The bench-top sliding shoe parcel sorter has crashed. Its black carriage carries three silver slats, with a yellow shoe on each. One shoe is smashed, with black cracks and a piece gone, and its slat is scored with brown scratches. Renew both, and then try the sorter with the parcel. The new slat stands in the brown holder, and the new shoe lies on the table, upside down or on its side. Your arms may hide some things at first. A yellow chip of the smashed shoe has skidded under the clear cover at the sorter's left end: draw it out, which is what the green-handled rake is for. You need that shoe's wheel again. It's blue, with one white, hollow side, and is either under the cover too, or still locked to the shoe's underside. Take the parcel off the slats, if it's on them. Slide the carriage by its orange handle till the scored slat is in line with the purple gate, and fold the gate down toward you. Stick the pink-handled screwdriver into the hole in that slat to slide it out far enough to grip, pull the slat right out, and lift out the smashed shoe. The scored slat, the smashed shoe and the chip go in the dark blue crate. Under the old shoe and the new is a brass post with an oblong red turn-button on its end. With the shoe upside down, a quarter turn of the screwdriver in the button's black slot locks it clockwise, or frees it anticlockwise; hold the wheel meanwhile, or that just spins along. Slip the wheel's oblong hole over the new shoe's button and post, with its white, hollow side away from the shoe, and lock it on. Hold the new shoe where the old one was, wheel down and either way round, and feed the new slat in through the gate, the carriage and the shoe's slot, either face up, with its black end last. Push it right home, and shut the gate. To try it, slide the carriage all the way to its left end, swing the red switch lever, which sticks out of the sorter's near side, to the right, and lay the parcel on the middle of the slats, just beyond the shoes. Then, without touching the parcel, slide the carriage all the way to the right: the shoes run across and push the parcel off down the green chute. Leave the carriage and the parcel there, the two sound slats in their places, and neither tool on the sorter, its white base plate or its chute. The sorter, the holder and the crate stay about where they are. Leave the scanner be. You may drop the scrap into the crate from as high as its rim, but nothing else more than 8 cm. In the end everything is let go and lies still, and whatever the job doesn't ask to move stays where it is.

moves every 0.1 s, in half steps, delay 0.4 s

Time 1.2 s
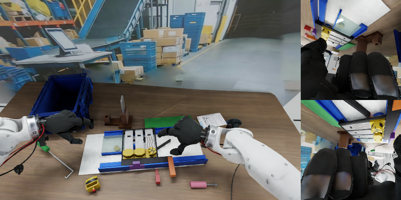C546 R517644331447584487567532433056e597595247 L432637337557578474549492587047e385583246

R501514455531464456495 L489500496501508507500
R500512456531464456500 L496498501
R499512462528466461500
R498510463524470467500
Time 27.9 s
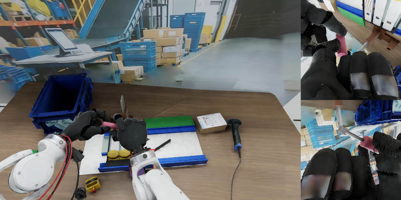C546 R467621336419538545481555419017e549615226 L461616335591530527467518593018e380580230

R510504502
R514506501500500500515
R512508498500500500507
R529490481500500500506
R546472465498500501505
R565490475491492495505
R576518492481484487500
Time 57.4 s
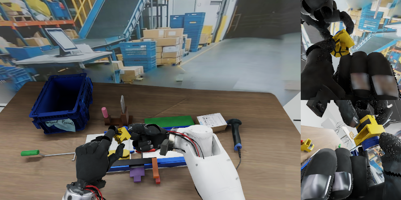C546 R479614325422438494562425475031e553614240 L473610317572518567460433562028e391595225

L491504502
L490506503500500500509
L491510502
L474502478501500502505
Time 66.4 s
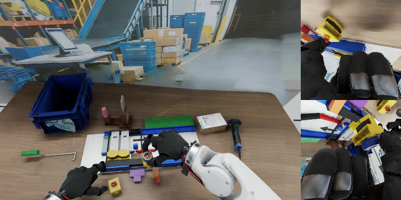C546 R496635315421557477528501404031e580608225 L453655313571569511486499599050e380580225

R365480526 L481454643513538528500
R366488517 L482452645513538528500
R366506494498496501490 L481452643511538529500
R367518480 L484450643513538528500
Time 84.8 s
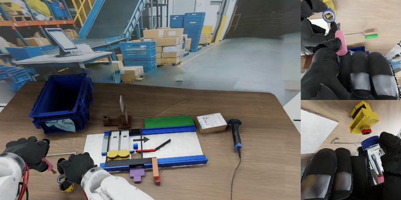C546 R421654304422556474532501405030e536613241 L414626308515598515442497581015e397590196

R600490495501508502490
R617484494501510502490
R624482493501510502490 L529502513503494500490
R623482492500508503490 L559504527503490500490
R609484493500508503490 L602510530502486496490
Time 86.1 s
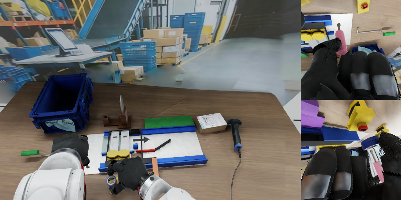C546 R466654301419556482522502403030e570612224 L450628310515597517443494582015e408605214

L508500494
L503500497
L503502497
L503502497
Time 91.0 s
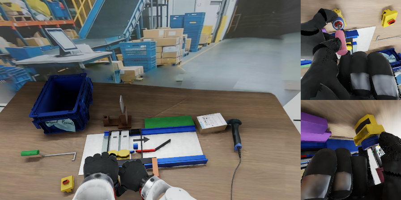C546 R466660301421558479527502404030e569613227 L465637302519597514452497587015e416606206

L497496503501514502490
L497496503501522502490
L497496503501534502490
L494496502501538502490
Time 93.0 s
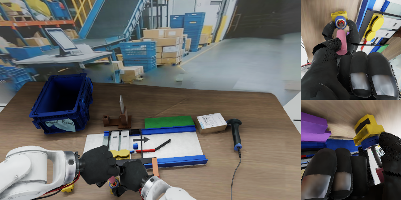C546 R466660301421558479527502404030e569613227 L466637300515597483576500565015e381583229

L498496510501540502490e503492560
L499496511503530500490e495478553
L498498510503520500490
L499498506501508502490
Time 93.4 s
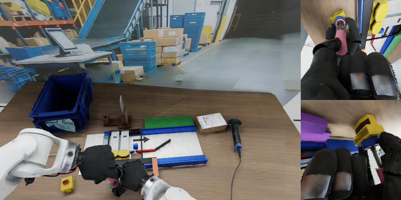C546 R466660301421558479527502404030e569613227 L466637300509597479592500540015e382583237

L499498506
L498498504
L498498504
L498498504
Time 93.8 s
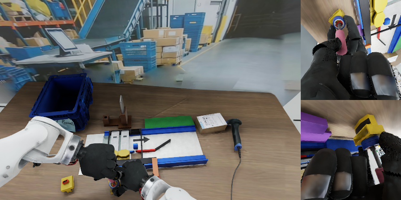C546 R466660301421558479527502404030e569613227 L466637300506597478596500529015e382581243

L498498504
L498498504
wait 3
L501494502500490500490
L501488502500480500490
L496472495499480498490
L490460490497484500490e468442493
L467456498500484503490e463424489
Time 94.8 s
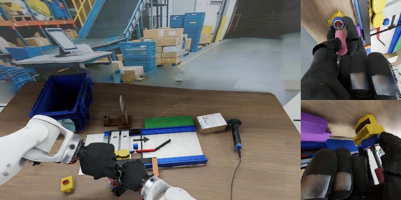C546 R466660301421558479527502404030e569613227 L465636302506598479595501532015e381579243

L445458506501482504490
L450472534501482502490
L461488556498484501490
L471498591500482500490
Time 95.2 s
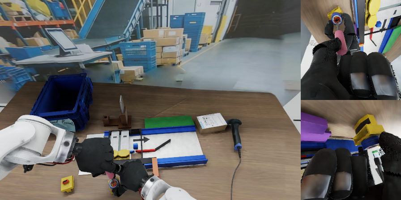C546 R466660301421558479527502404030e569613227 L463628302510597480589500545015e377572241

L479504619502480499490
L484504628500480497490
L485504626500480497490
L486504628500478497490e543524574
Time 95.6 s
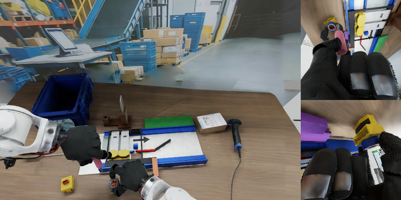C546 R466660301421558479527502404030e569613227 L454624313512598482583500556015e376568243

L485506626502478499490e545512577
L484506628502480499490
L485506626500480497490
L489506618500482497490
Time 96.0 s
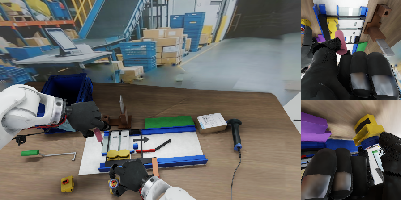C546 R466660301421558479527502404030e569613227 L451625339516598485573499568015e384576255

L489504613500482500490
L494518583499486498490e551478562
L496530558500490497490e538478546
L490542526
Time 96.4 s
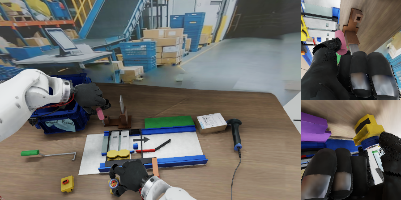C546 R466660301421558479527502404030e569613227 L446626368518598489561497579015e396577271

L499538506
L503524497
L502512496
L502508496
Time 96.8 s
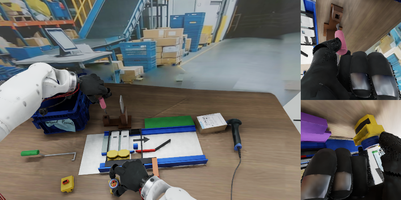C546 R466660301421558479527502404030e569613227 L445631379520598491556496583015e403575280

L502508496
L502506496
L502504496
hold
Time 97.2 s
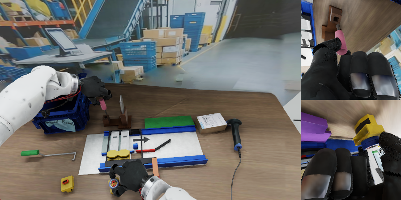C546 R466660301421558479527502404030e569613227 L445632379520598491556496583015e404575280

hold
hold
hold
L497502497
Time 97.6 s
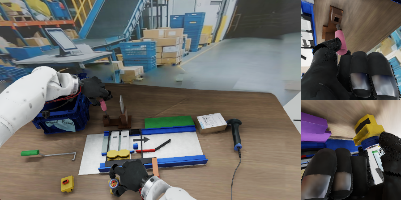C546 R466660301421558479527502404030e569613227 L445633378520598491556497583015e404576280

L493506495502500499490
L489506493503500497490
L489508493504500499490
L493512495
L499518498e494490502
L498520501e498488507
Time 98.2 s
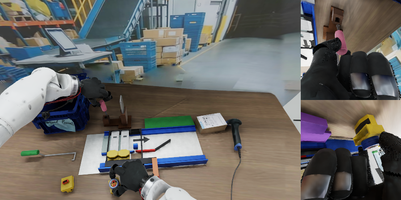C546 R466660301421558479527502404030e569613227 L444634377521597492556495583015e403576279

L492520499
L492520496
L493518495
L495518494
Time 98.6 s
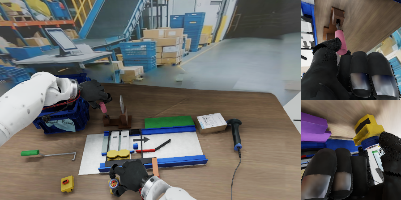C546 R466660301421558479527502404030e569613227 L445635377523597494556492582015e402576279

L495518494
L495518494
L495518494
L495518494
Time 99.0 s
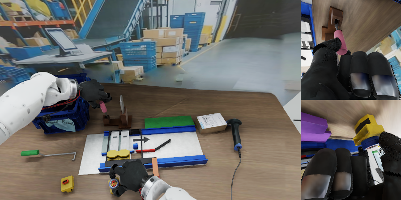C546 R466660301421558479527502404030e569613227 L444635378523597494556492583015e402575279

L495518494
L496518493
L496518493
L495518491
L495518491
L495518491
L495510494497500503490
L496504495498500501490
L496498495500500503490
L497494497501500504490
L497494500504500507490
L497494500505498509490
L497498500504498505490
Le492490499
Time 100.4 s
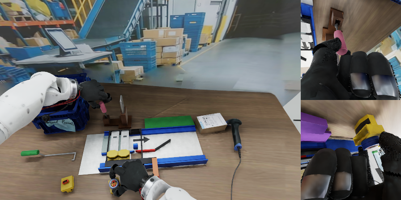C546 R466660301421558479527502404030e569613227 L444635377521598494556493582015e401575279

Le494490502
L497496503
L500494503
hold
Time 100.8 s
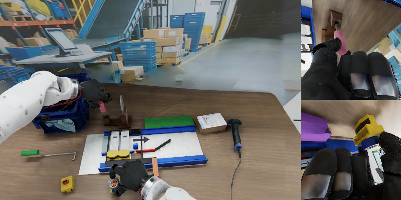C546 R466660301421558479527502404030e569613227 L444635377518598496556493583015e400575278

hold
hold
hold
hold
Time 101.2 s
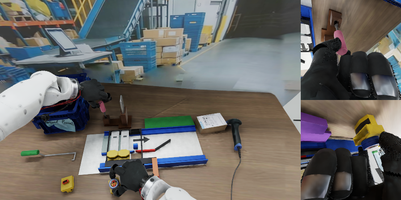C546 R466660301421558479527502404030e569613227 L444634377518598496556493583015e399574278

hold
hold
hold
L498506501
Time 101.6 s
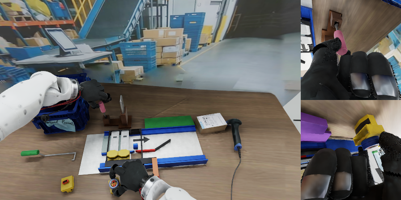C546 R466660301421558479527502404030e569613227 L444635377518598496556493583015e399574278

L498510501
L498518501
L503522500
L502516499
L500510497
L500506497
L500504497
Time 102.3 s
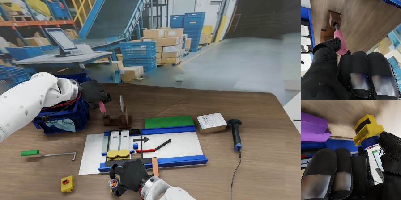C546 R466660301421558479527502404030e569613227 L444637378518598497556492583015e400574278

L500504497
L500504497
L500504497
hold
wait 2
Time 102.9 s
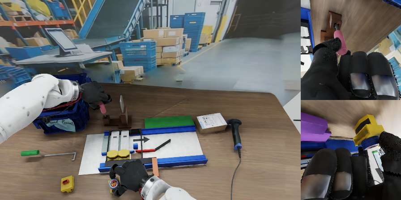C546 R466660301421558479527502404030e569613227 L444637377518598496556493583015e401574278

hold
L500522500
L500544500
L502548499
L502536499
L497516503500500500514
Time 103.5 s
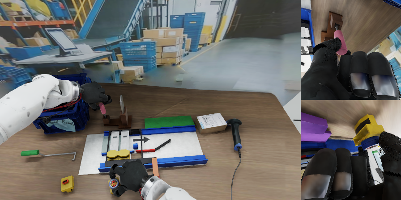C546 R466660301421558479527502404030e569613227 L443639378518598497556493583015e401575279

L493504504
L492496506500500500515
L494492508500500500506
L497468505500500500506
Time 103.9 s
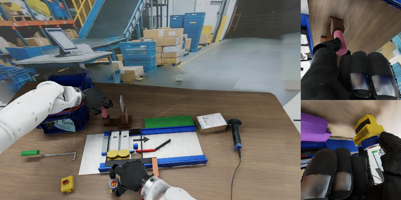C546 R466660301421558479527502404030e569613227 L443646377517598496556493583015e404576280

L500444503
L494448487502494499505
L487468469502488499500
L474502428497478500508e419498421
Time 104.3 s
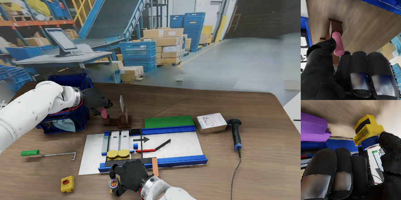C546 R466660301421558479527502404030e569613227 L442643378517598495556494583030e402576278

L467518397496468498507e410492398
L461530374494464499509
L463530367494462499507
L464530366494462499508
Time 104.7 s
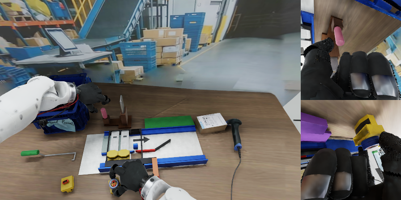C546 R466660301421558479527502404030e569613227 L438637370519598499543493590037e391574267

L464530366494462499506
L463530367493462498506
L464530369493462498500
L463532367493462498500
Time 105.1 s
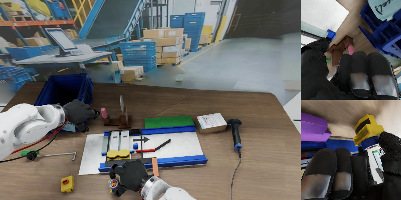C546 R466660301421558479527502404030e569613227 L431642349519598502518494598047e378569250

L466530367493462498500
L467528382493468501505
L474526397494472499505
L483518429496480498500
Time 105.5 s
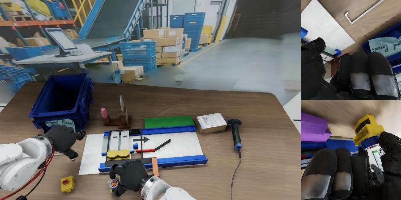C546 R466660301421558479527502404030e569613227 L422647321520598507484496599052e371557236

L489512452494490499500
L493504479
L496502493
hold
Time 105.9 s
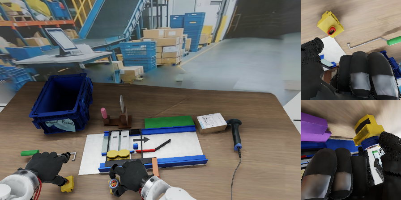C546 R466660301421558479527502404030e569613227 L417651304520598508466499594056e370551232

hold
L502522499
L504544499
L506556498
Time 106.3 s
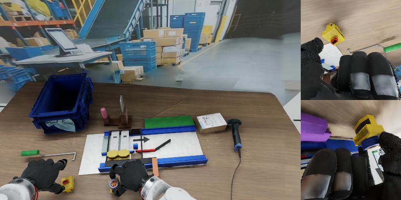C546 R466660301421558479527502404030e569613227 L416651302519598507465500594056e370551232

L504558499500502500500
L504546499
L502534499
L502516499500500500484
L502506499500500500484
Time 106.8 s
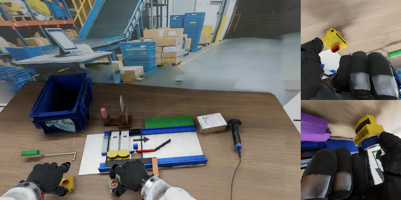C546 R466660301421558479527502404030e569613227 L417660303519598507466500594056e371557232

L500502500500502500482
L500502500500502500488
L499502498500500500490
L499502498500500500491
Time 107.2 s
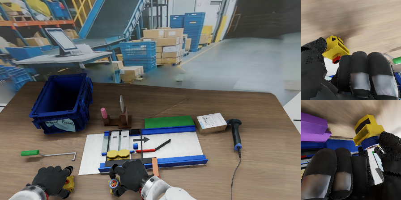C546 R466660301421558479527502404030e569613227 L418664302519598507466500594042e372561233

L499502498500500500491
hold
L500470516
L503440532
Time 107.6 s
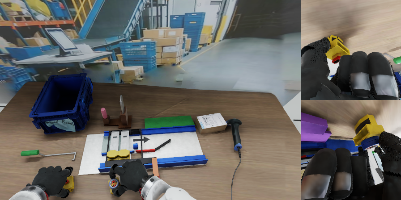C546 R466660301421558479527502404030e569613227 L418664302520598507467500594042e372561233

L503400563
L500384575
L486384592504500499490
L478392602506498498490
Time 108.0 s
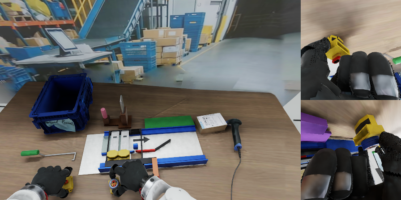C546 R466660301421558479527502404030e569613227 L417660304519598506466501594042e371558233

L468400612507498499490
L466408616507498499490
L465422625507498499490
L465432627507498499490
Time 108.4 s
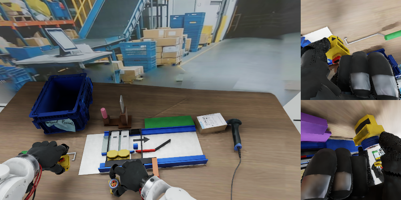C546 R466660301421558479527502404030e569613227 L415640319521598505466503594042e370551234

L462444633506496498490
L463454634506496498490
L463468637
L463478637e555562592
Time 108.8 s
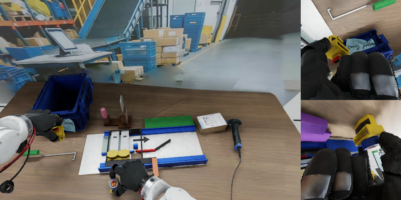C546 R466660301421558479527502404030e569613227 L407625345520598506465502594042e372557242

L469492622e560550588
L474502604503496495490
L482532569
L490554542
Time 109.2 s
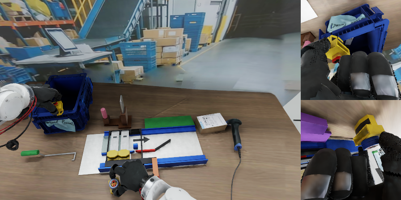C546 R466660301421558479527502404030e569613227 L399622371520598508464500593042e380567256

L499578514
L501582504
L500568497
L502546499
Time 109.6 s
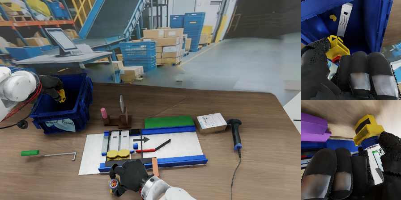C546 R466661301421558479527502404030e569613227 L396630383522597509463500593042e389574267

L501518502
L501504502
hold
L503496503
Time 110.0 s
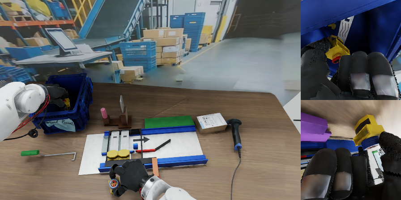C546 R466661301421558479527502404030e569613227 L395641383522597509463500593042e392577269

L503496503
L503496503
L503496503
L501498502
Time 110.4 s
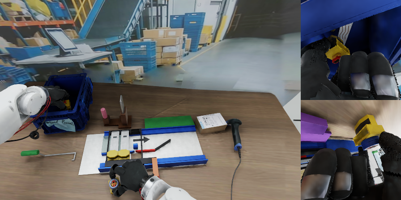C546 R466661301421558479527502404030e570612227 L396642383522597509463500593042e393577269

L501498502
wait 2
R503464497 L497498500500500500514
R507428496 L493500498
R505412509522492495490 L490500498500500500507
R504420520541484487490 L486502496
R505440522550480479490 L489470496
R504450520558476476490 L493440498
R501454520559474474490 L509428495497500500500
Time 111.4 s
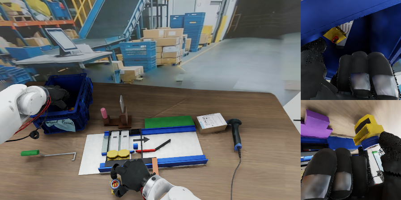C546 R468653300425563480529503404030e573611227 L395642383522597509463500593050e392577269

R501456520559474474490 L523436487493500498500
R501456520559474474490 L558456470484504493500
R502460519558472473490 L584470454475506489500
R502458519558472473490 L605476445471508487500
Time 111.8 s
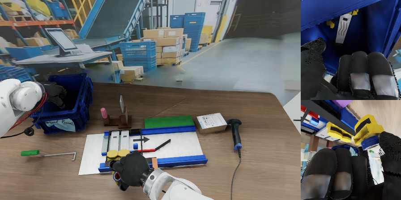C546 R472646305445583500549533419030e581608234 L396632382522597506463502593051e390574267

R504460520556474474490 L609476444469508487500
R504460517555472473490 L613476443469508487500
R503462516557472471490 L615478444470508486500
R501462517558472473490 L613480443470508486500
